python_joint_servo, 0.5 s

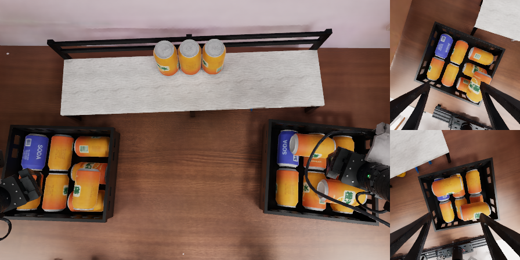R joints -18 95 99 -78 -1 1, 336 -352 248, 28 -6 -96, -31 -95 -3, 86. L joints 33 84 86 -69 4 11, 285 420 240, 35 15 -92, 37 -93 -1, 88. Camera 297 -4 849, 19 2 -98, 1 -100 -1
right.servo_j([-0.317, 1.652, 1.731, -1.361, -0.019, 0.016])
right.gripper.move(0.086)
left.servo_j([0.576, 1.471, 1.501, -1.210, 0.067, 0.192])
left.gripper.move(0.088)

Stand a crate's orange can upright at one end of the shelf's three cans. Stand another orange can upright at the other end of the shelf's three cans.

right.servo_j([-0.310, 1.871, 2.057, -1.583, -0.050, 0.429])
left.servo_j([0.677, 1.179, 1.112, -0.999, 0.278, 0.339])
left.gripper.move(0.086)
